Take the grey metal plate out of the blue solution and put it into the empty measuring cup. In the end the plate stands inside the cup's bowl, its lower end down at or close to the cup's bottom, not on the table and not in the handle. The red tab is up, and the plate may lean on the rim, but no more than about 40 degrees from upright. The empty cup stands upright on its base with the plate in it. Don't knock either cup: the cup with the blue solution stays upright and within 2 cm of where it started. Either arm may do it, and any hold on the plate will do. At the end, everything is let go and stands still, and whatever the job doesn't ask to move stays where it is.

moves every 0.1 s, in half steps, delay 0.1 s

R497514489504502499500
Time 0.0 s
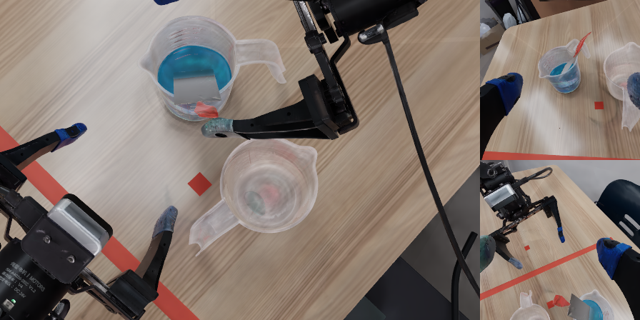C576 R491622295409528468466497594090e588605287 L480655288556528578572530438091e460630195

R495526474511504497500
R507560466523510492495
R518588469531516490495e526484478
R530606488532520484485e525490477
R539612507533520480488
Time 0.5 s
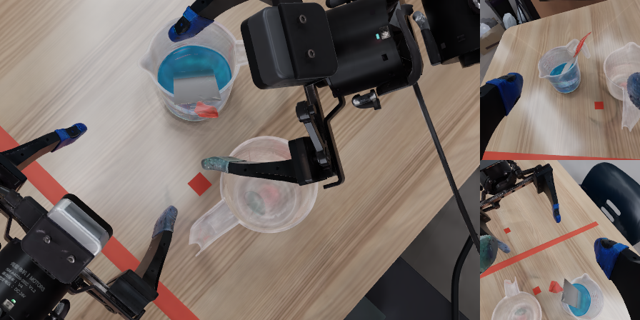C576 R493635292409539486476478594083e591605284 L480655288556528578572530438091e460630195

R539612529533524482485
R537610536530524482490
R533602543529524484492
R527592546526522487500
R518564533519516491500
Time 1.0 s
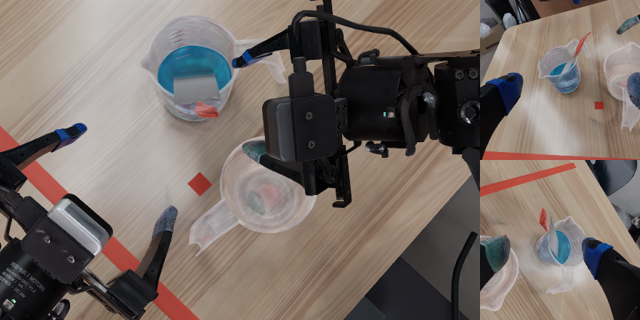C576 R502661302416552518488451586063e592612278 L480655288556528578572530438091e460630195

R511540520511510495500
R503516506
R500506500
hold
hold
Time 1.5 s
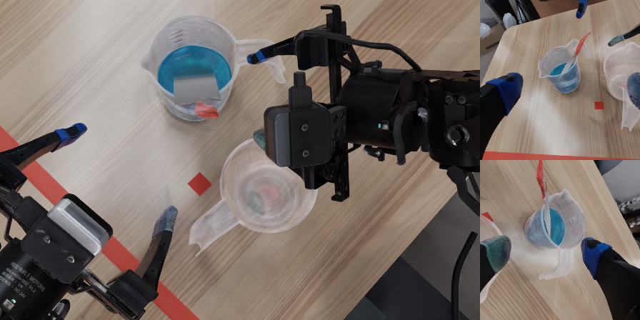C576 R504668306420554527491445583062e590618275 L480655288556528578572530438091e460630195

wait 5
R479512501500500503490
R456526503500502506490
R443534510497502506475
R440534515497502503479
R451526518499502501478
R461520515500500500488
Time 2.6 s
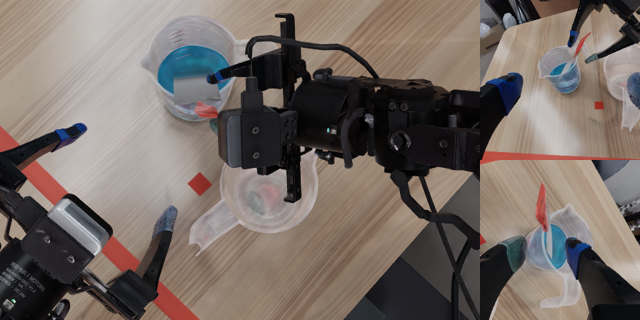C576 R492675308419551528494445584028e582628274 L480655288556528578572530438091e460630195

R481512509500500500472
R494504503500500500477
R500502500500500500491
hold
hold
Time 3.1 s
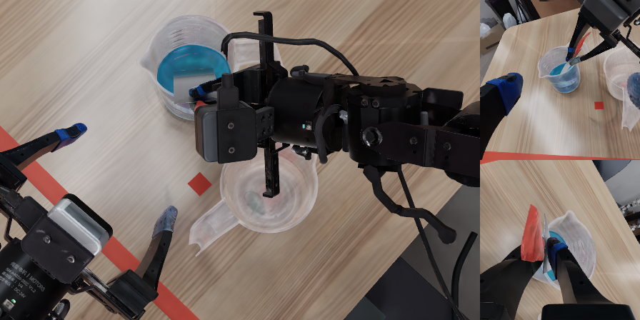C576 R490677309419551528494445583002e579629275 L480655288556528578572530438091e460630195

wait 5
R500488497
R500476497
R504440493499494501499
R512416492497490503499
R516394496497484506499
R521390494494480506499
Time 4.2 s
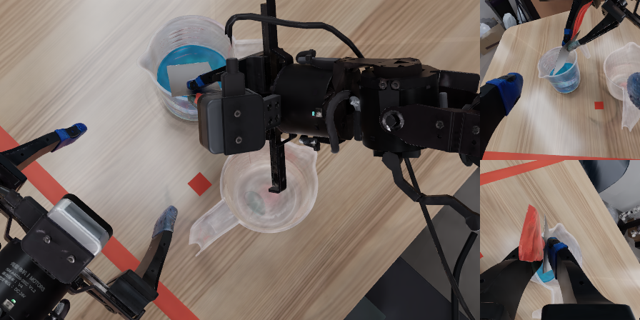C576 R491665307416550522491447585002e583624277 L480655288556528578572530438091e460630195

R540398481493476507499
R555412462491472505499
R571458430487470498499
R580490405485470495499
R588510392479472495499
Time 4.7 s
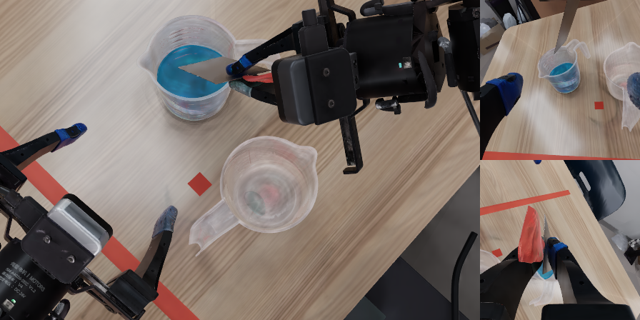C576 R501645299411546501477453585002e594603280 L480655288556528578572530438091e460630195

R590516398479478495499
R563516435487490495499
R534508463493494498499
R513500482
R504500493
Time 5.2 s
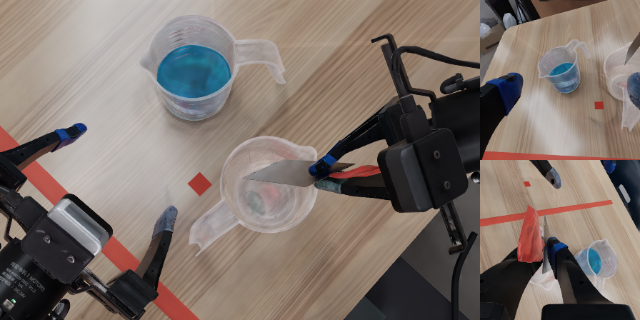C576 R516648281413547483463464586002e603601264 L480655288556528578572530438091e460630195

hold
hold
R497524491506502497499
R496550484514504495499
R491578479517506492499
R485592481520510492499
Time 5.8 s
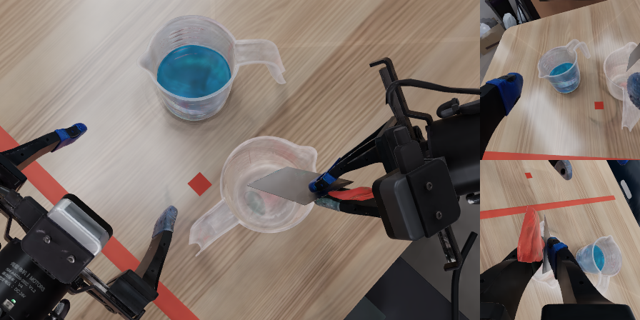C576 R515655279414550488464458583002e602603264 L480655288556528578572530438091e460630195

R485590487517508492499e480560491
R483578491513506496499
R487558501507506499499
R494542506
R496520507
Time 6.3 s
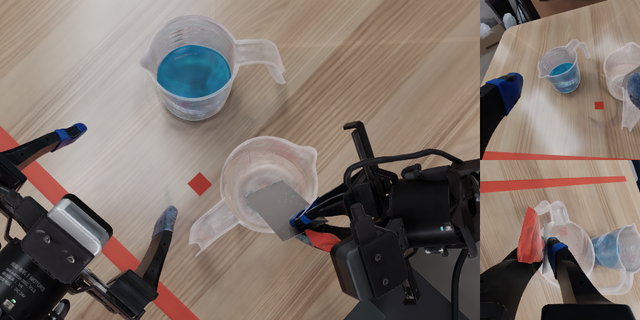C576 R513674277417555499466450580002e598614262 L480655288556528578572530438091e460630195

R498506504
hold
hold
hold
R500500500501500501539
R500498500501500501539
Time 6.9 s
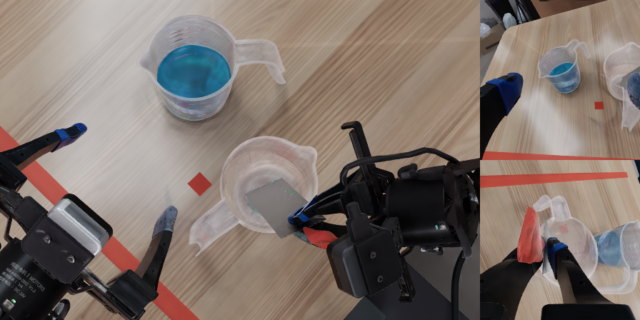C576 R512675278416555500466449579012e598615262 L480655288556528578572530438091e460630195

R513494499500500500540
R523486501500500500530
R548460501500500500517
R569438500500500500506
R572434495
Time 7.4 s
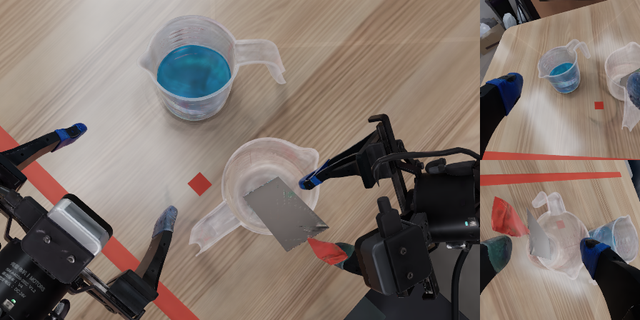C576 R521668278416554500468449580061e601607260 L480655288556528578572530438091e460630195

R565440493
R537466495e513472438
R515490505
R503498503
hold
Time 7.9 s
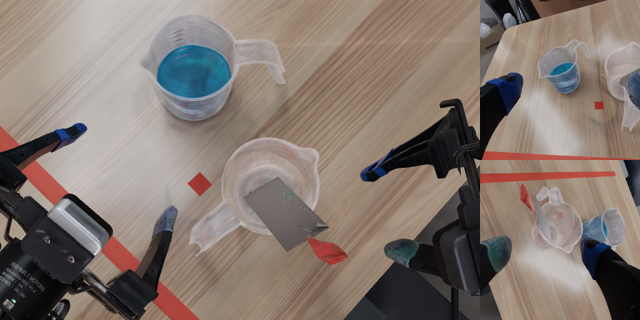C576 R529661277416555499467450580061e606596254 L480655288556528578572530438091e460630195

hold
hold
hold
hold
hold
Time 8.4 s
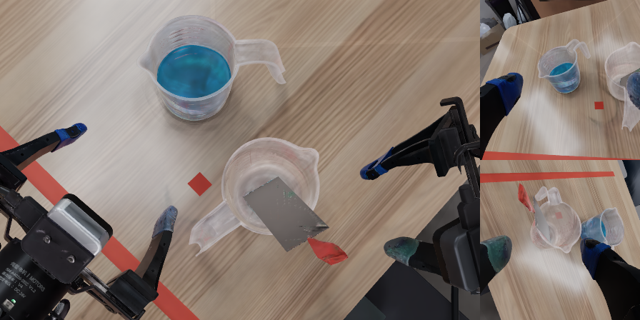C576 R529660278416555500467450580061e606596254 L480655288556528578572530438091e460630195

hold
hold
hold
hold
hold
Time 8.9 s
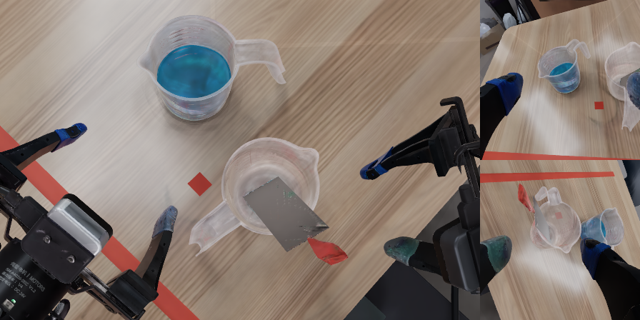C576 R529660278416555500467450580061e606596254 L480655288556528578572530438091e460630195

hold
hold
hold
hold
hold
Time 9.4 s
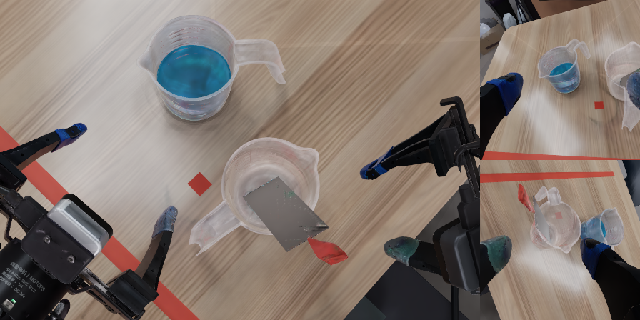C576 R529660278416555500467450580061e606596254 L480655288556528578572530438091e460630195

done
